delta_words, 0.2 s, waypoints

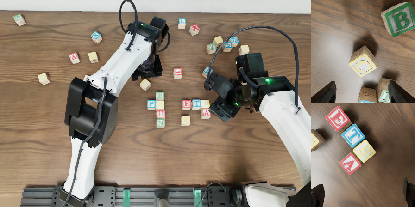R 221 670 237, -19 96 20, 62 -4 78, 79. L -25 705 344, -4 100 1, 97 3 22, 53. Camera 787, 2 95 32, 100 -2 0

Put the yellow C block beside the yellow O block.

R right 24 down 1 near 9 tipnear 2 cw 13 open 1 L right 2 down 15 near 4 tipnear 2 cw 22 tipright 1 open 1
